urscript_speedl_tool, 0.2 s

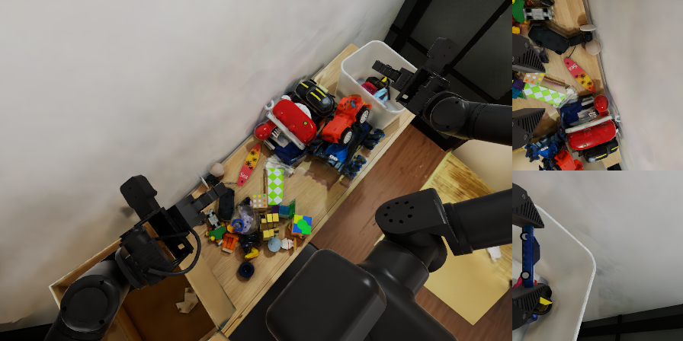R 406 733 627, -8 57 82, 91 37 -17, 71. L -100 666 203, 32 75 58, 77 -56 31, 44. Camera 966, 0 93 36, 100 0 0

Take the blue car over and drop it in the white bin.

speedl(in_tool([-0.050, 0.062, 0.105, 0.00, 0.00, 0.00]), a=5) # right
rq_move(140) # right
speedl(in_tool([0.001, -0.004, -0.011, 0.01, 0.01, 0.04]), a=5) # left
rq_move(149) # left
